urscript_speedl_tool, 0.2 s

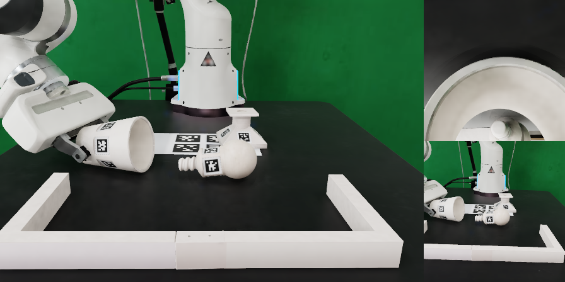R -181 198 601, 71 67 -22, 30 -1 96, 69. Camera 231, 1 30 95, 100 -2 0

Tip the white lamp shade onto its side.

speedl(in_tool([-0.004, -0.003, 0.002, -0.01, 0.01, 0.01]), a=5)
rq_move(0)
